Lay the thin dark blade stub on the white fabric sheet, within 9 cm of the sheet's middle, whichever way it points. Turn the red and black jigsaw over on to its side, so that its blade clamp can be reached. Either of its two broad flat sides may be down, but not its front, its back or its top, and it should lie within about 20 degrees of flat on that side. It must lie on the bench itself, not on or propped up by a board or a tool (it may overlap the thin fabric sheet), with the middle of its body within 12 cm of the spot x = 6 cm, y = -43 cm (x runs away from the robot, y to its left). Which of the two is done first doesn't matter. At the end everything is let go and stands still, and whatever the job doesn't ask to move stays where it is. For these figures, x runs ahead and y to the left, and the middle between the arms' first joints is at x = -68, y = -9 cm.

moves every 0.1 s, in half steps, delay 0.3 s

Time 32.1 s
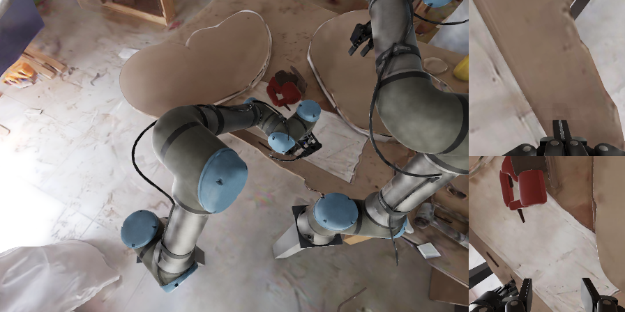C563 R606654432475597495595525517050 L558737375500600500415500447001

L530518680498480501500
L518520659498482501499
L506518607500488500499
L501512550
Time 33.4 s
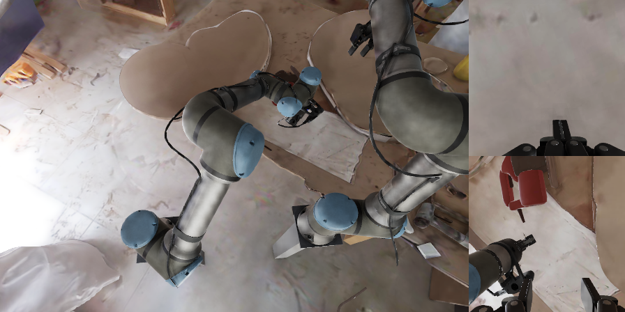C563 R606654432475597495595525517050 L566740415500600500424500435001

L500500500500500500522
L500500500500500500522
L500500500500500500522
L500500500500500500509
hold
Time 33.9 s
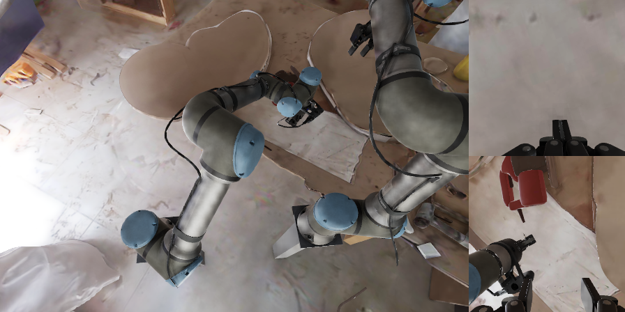C563 R606654432475597495595525517050 L566740415500600500424500435014

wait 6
L500498500
L500496500
L500478500
L500460500
L501422502
L501398502
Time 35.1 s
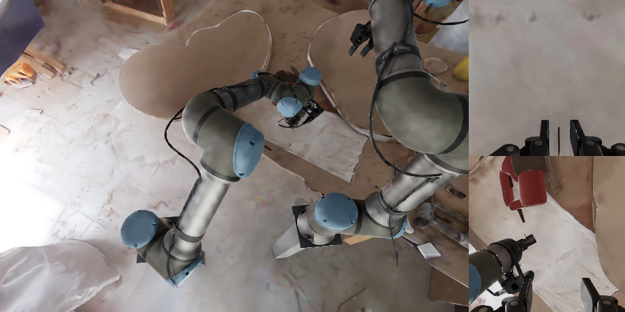C563 R606654432475597495595525517050 L565740415500600499424499435023

L502382503
L501384502
L501424502
L500464500
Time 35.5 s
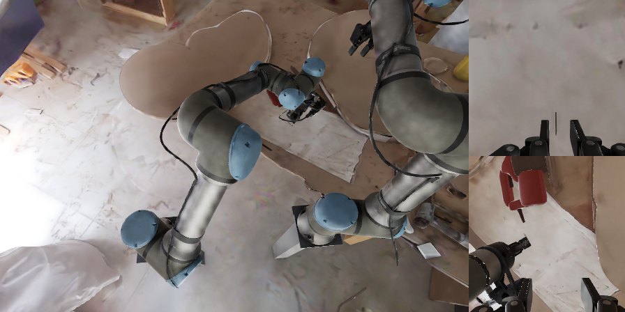C563 R606654432475597495595525517050 L566725415500600499424499435023

L500494500
L501496502
L501494502
L501494502
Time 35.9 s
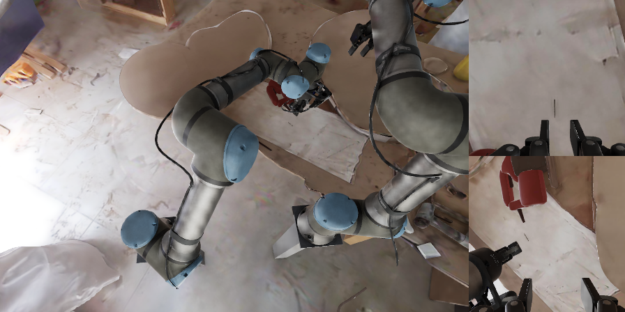C563 R606654432475597495595525517050 L566716415500600499424500434023

hold
hold
hold
hold
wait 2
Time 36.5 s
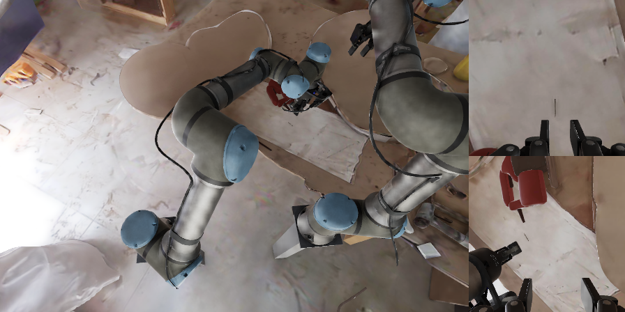C563 R606654432475597495595525517050 L566715415500600500424500434023

hold
hold
hold
hold
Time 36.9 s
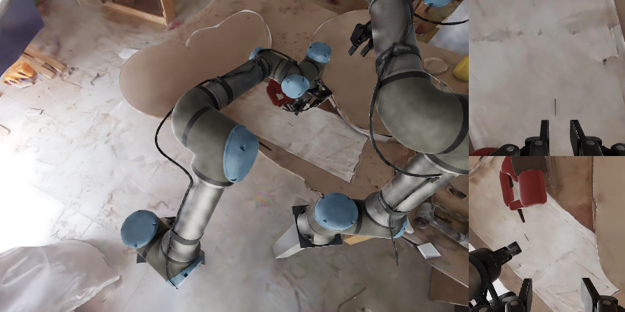C563 R606654432475597495595525517050 L566715415500600500424500434023

hold
hold
hold
hold
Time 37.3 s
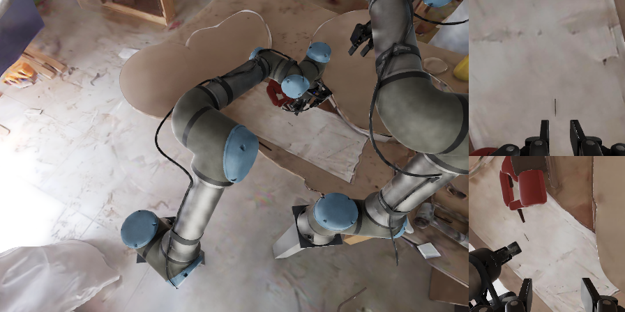C563 R606654432475597495595525517050 L566715415500600500424500434023

done
